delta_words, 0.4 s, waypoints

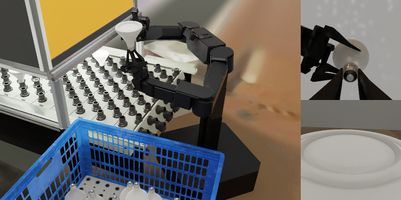R -93 583 1344, -27 11 -96, -96 -1 27, 70. L -90 643 1345, -29 -94 17, -60 4 -80, 24. Camera 1156, 0 56 83, 100 0 0

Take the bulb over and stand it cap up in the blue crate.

R tipaway 0 open 30 L right 0 tipaway 0 close 7
